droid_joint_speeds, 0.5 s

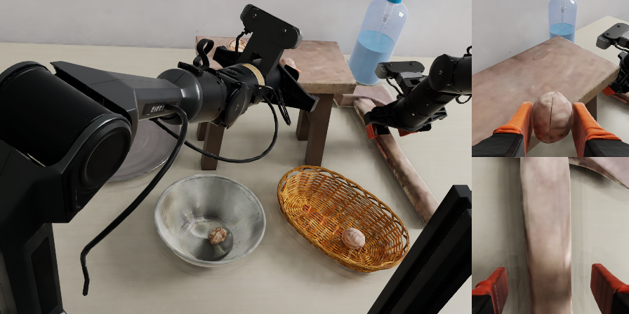R joints -8 119 -74 6 30 -9, 457 -278 38, 39 6 -92, 14 -99 0, 66. L joints -41 93 -57 -4 -10 4, 373 -9 231, 73 -58 -36, -64 -77 -4, 31. Camera -263 201 704, 68 -18 -71, -11 -98 14

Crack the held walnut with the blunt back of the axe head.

[0.00, 0.08, -0.02, 0.01, -0.06, -0.01, 0.34, 0.06, 0.22, -0.06, 0.13, -0.15, -0.14, 0.75]
